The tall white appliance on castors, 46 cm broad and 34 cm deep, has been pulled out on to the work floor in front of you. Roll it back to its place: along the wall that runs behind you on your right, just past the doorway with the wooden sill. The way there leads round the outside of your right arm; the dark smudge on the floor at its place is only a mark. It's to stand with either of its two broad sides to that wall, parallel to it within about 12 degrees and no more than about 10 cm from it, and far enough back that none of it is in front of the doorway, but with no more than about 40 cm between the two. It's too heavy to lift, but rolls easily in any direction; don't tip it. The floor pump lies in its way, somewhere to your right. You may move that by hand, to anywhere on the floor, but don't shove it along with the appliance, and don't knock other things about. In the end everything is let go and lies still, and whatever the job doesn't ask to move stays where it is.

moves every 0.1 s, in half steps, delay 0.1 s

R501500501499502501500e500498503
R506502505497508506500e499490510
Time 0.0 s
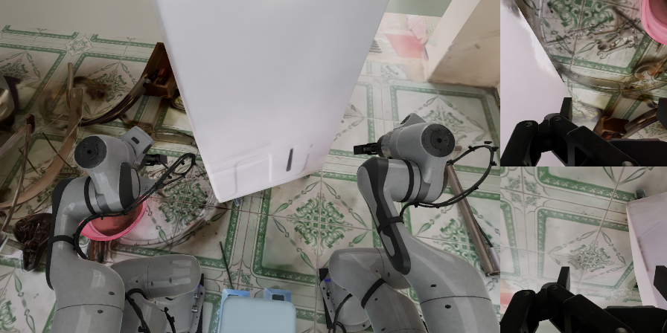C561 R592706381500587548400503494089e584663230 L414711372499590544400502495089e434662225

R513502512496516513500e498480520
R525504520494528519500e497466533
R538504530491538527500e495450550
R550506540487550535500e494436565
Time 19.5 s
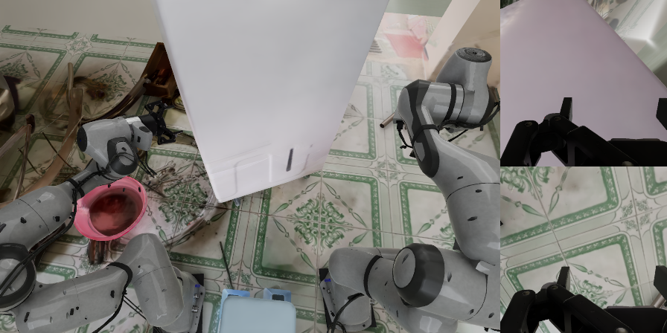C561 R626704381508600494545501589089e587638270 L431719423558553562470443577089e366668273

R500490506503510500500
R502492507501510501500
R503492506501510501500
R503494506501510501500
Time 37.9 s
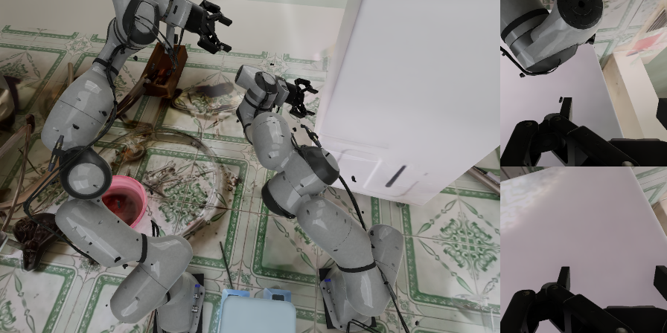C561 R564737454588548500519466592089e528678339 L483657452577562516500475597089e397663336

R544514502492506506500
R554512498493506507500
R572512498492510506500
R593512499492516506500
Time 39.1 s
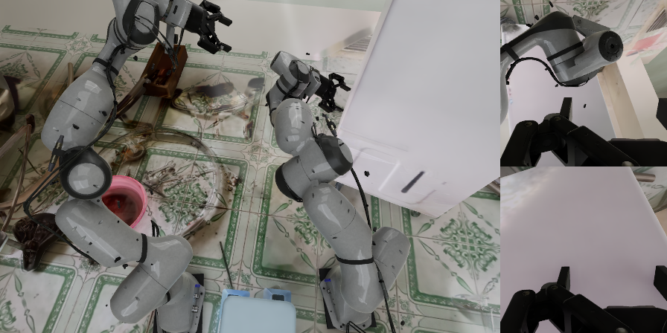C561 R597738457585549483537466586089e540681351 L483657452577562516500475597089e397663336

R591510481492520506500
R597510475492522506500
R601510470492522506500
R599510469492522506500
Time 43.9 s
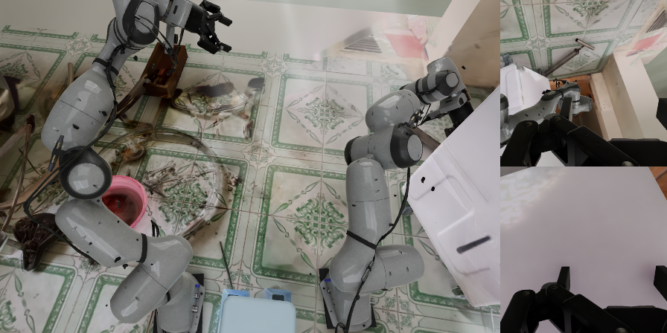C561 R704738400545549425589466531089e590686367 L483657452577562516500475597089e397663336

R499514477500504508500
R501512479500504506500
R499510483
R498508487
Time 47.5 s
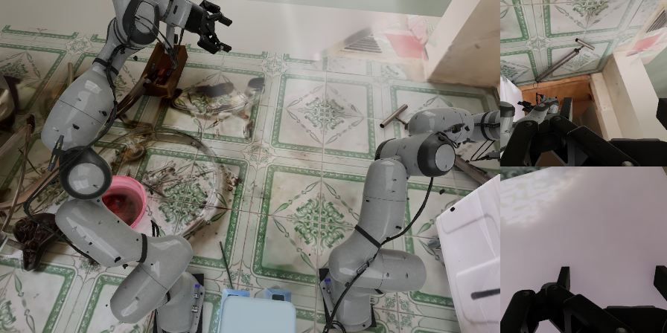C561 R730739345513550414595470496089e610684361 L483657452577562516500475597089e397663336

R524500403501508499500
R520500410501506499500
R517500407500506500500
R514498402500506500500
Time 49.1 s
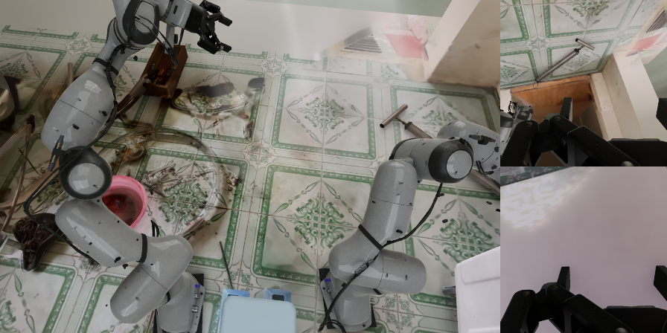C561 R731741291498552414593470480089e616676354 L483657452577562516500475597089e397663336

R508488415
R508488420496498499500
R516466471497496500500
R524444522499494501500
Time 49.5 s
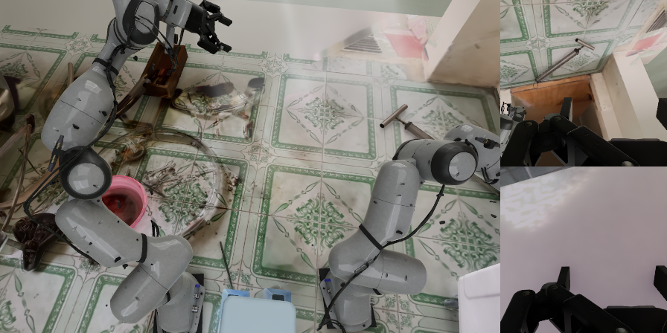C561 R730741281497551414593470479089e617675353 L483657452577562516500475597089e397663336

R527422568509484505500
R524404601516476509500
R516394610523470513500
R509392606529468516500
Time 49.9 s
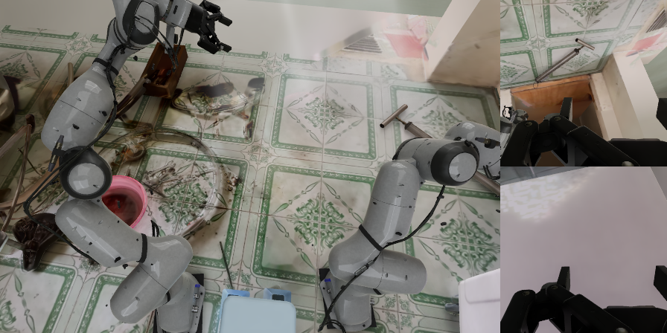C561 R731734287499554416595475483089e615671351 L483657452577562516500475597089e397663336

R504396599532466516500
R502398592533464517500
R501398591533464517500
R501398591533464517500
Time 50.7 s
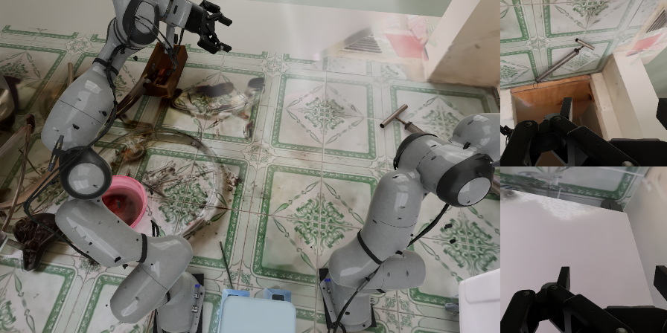C561 R728712312508579439600497509089e604651334 L483657452577562516500475597089e397663336

R505416575524476509500
R508438551516484504500
R513460528507492498500
R515472519503496497500
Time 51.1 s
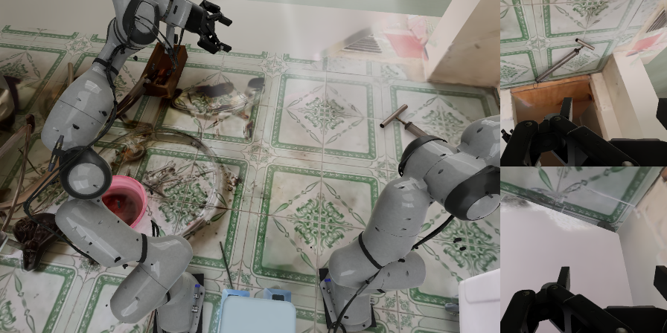C561 R726703321508586450598503521089e604647328 L483657452577562516500475597089e397663336

R515474516
R515472516
R512474514
R509478508
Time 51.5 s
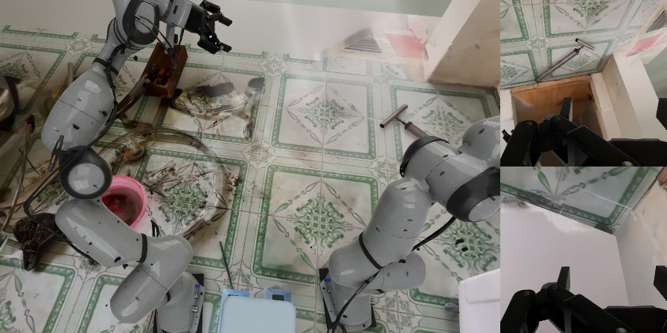C561 R727702322509587451598502522089e604647327 L483657452577562516500475597089e397663336

R506488503
R501496499
hold
R500504497
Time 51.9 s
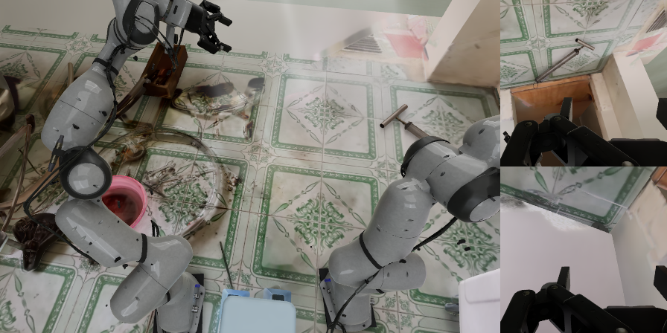C561 R728699323510587452598501522089e605647327 L483657452577562516500475597089e397663336

R500504497
R500504497
R500504497
R500504497
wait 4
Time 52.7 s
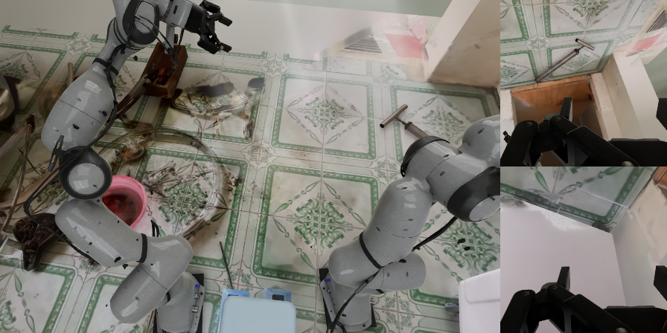C561 R728700323510587451598501522089e605647327 L483657452577562516500475597089e397663336

hold
hold
hold
hold
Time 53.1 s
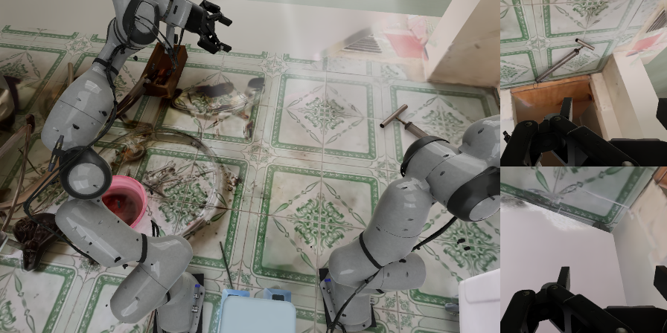C561 R728700323510587451598501522089e605647327 L483657452577562516500475597089e397663336

hold
hold
hold
hold
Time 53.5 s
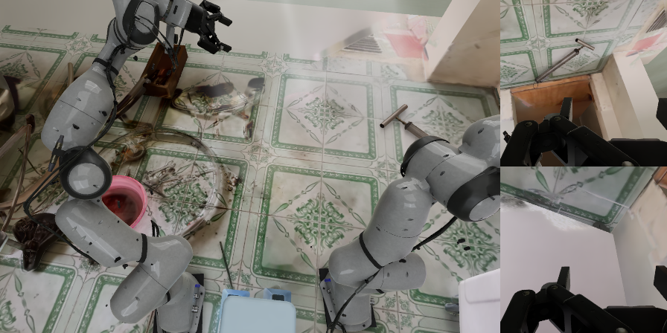C561 R728700323510587451598501522089e605647327 L483657452577562516500475597089e397663336

hold
hold
hold
hold
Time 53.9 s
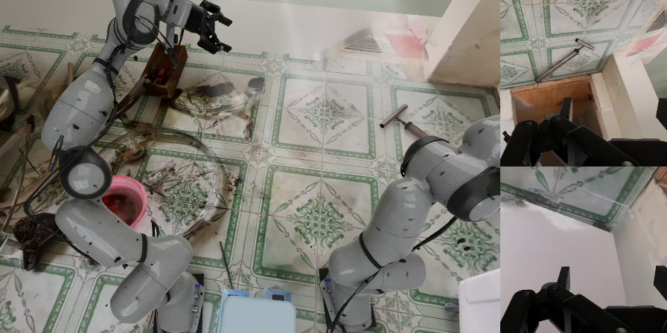C561 R728700323510587451598501522089e605647327 L483657452577562516500475597089e397663336

done
